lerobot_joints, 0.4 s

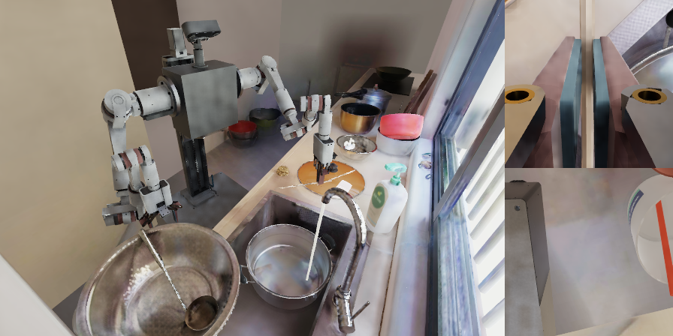R joints 126 -73 -80 -117 19 157 0, 312 -405 35, -4 0 -100, -2 -100 0, 78. L joints -145 -106 128 -76 -22 127 -110, 585 133 130, 4 9 -100, 88 -47 0, 5. Camera 979 -579 713, -61 55 -56, 67 74 0
{"right_j1.pos": 126.0, "right_j2.pos": -72.7, "right_j3.pos": -80.3, "right_j4.pos": -117.4, "right_j5.pos": 19.0, "right_j6.pos": 157.4, "right_j7.pos": 0.1, "right_grip.pos": 100, "left_j1.pos": -144.8, "left_j2.pos": -105.7, "left_j3.pos": 128.4, "left_j4.pos": -75.6, "left_j5.pos": -21.9, "left_j6.pos": 127.5, "left_j7.pos": -110.3, "left_grip.pos": 6}

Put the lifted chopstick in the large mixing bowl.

{"right_j1.pos": 126.0, "right_j2.pos": -72.7, "right_j3.pos": -80.3, "right_j4.pos": -117.4, "right_j5.pos": 19.0, "right_j6.pos": 157.4, "right_j7.pos": 0.1, "right_grip.pos": 100, "left_j1.pos": -141.9, "left_j2.pos": -110.1, "left_j3.pos": 133.1, "left_j4.pos": -88.0, "left_j5.pos": -24.6, "left_j6.pos": 137.5, "left_j7.pos": -120.6, "left_grip.pos": 0}
